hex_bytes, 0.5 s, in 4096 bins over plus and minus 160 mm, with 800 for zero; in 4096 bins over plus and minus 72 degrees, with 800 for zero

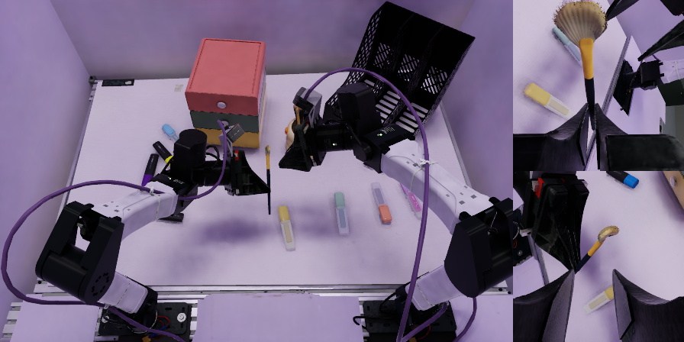R 46 720 483, -90 40 19, 36 39 85, 40. L -1 779 442, 95 25 19, 32 -78 -54, 6. Camera 942, -2 85 53, 100 3 0

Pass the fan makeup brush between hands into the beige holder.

7FD8068057F980780480B8D877584E69C84CA77FFF
